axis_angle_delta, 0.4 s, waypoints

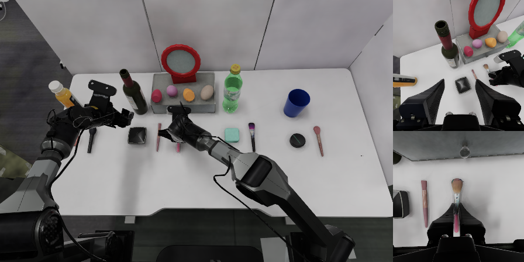R 377 122 19, 30 15 -94, -1 -99 -16, 9. L 385 291 190, 57 -18 -80, -35 -94 -4, 68. Camera 0 9 854, 43 5 -90, 2 -100 -5

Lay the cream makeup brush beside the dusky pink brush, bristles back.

right position: 0.0 -0.1 0.3; gripper: 2.5
left position: 0.0 0.0 0.0
